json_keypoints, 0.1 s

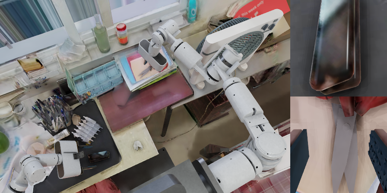R 629 -317 146, 20 1 -98, -93 -32 -20, 40. L 333 153 69, -11 -61 -79, -98 18 0, 93. Camera 62 -8 1217, 35 -18 -92, -45 -89 0
{"right": {"points": [604.9, -318.7, 263.0, 657.2, -307.5, 151.5, 601.5, -326.5, 139.6]}, "left": {"points": [346.7, 225.3, 163.9, 277.6, 162.9, 69.3, 389.2, 142.4, 69.4]}}

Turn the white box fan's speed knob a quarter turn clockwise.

{"right": {"points": [603.3, -319.1, 274.0, 655.6, -308.1, 162.5, 600.7, -326.5, 150.6]}, "left": {"points": [346.6, 225.2, 163.9, 277.5, 162.7, 69.4, 389.1, 142.2, 69.5]}}
